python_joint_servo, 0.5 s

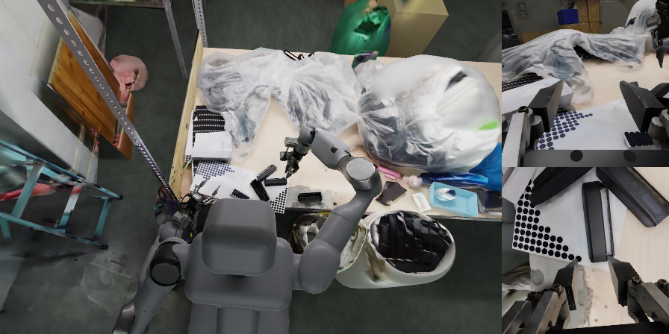R joints 40 58 -98 66 45 -12 -72, 516 -180 89, -25 21 -95, 96 15 -22, 34. L joints 100 -64 -37 -121 -17 -14 22, 398 174 169, 87 -50 0, -49 -86 -12, 62. Camera -109 -20 1342, 46 2 -89, 9 -100 2
right.servo_j([0.696, 1.007, -1.716, 1.147, 0.793, -0.207, -1.260])
right.gripper.move(0.034)
left.servo_j([1.746, -1.122, -0.640, -2.107, -0.296, -0.248, 0.386])
left.gripper.move(0.062)

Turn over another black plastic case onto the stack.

right.servo_j([0.690, 1.085, -1.754, 1.067, 0.851, -0.196, -1.285])
left.gripper.move(0.063)
